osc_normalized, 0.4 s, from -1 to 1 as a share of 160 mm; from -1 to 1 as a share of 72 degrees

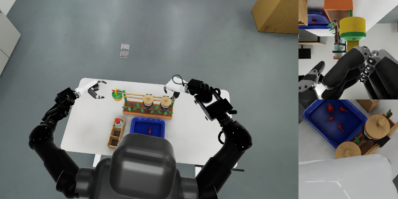R 479 -122 270, -28 30 -91, 72 70 1, 36, tips -37 129 191, -36 186 197, -41 131 146, -61 134 136, -82 139 129. L 518 270 195, 1 -95 -31, 100 1 2, 87, tips 50 90 184, 50 207 190, 56 125 144, 76 130 135, 97 134 126. Camera -5 -34 1180, 44 2 -90, 8 -100 2

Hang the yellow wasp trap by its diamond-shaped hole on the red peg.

[0.000, 0.000, 0.000, 0.000, 0.000, 0.000, 0.13, 0.000, 0.000, 0.000, 0.000, 0.000, 0.000, 0.000, 0.000, 0.000, 0.000, 0.000, 0.000, 0.000, 0.000, 0.000, -0.001, 0.006, -0.004, 0.002, 0.001, 0.000, -0.93, 0.000, 0.000, 0.000, 0.000, 0.000, 0.000, 0.000, 0.000, 0.000, 0.000, 0.000, 0.000, 0.000, 0.000, 0.000]
